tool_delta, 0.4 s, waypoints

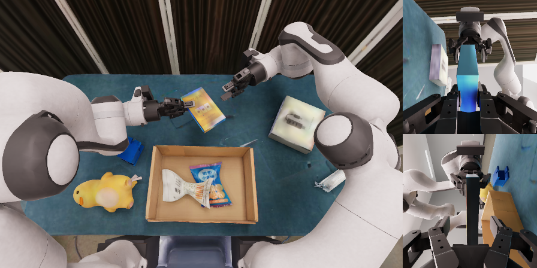R 88 675 417, -82 3 -57, 1 100 5, 60. L -42 682 366, 99 -1 14, -1 -100 -5, 20. Camera 874, 0 93 36, 100 0 0

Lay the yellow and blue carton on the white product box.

R500502551500500500496 L500500500500500500480
